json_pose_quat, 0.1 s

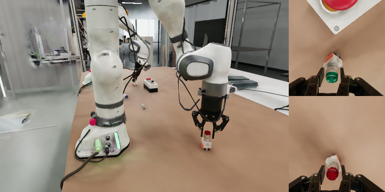R 371 -671 65, 0 0 -100, 80 -60 0, 40. L 302 335 57, -28 21 -94, -59 -81 0, 39. Camera -50 -1213 454, 26 91 -33, 96 -28 -1
{"right": {"position": [0.371, -0.671, 0.065], "rotation": [0.000, 0.893, 0.450, 0.001], "gripper": 0.040}, "left": {"position": [0.302, 0.335, 0.057], "rotation": [0.055, -0.935, 0.306, 0.168], "gripper": 0.039}}

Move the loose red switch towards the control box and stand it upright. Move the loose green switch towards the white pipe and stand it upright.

{"right": {"rotation": [0.000, 0.893, 0.450, 0.000], "gripper": 0.000}, "left": {"rotation": [0.055, -0.935, 0.307, 0.168], "gripper": 0.000}}
